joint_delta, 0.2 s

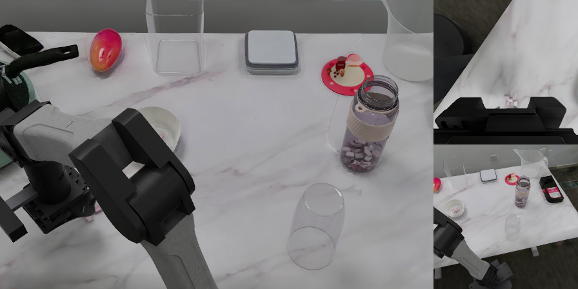R joints 31 111 82 -60 0 -83, 326 144 48, 0 0 -100, 91 41 0, 32. Camera -285 103 941, 59 -19 -79, -31 -95 0

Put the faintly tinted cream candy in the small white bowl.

R511525495528496557499
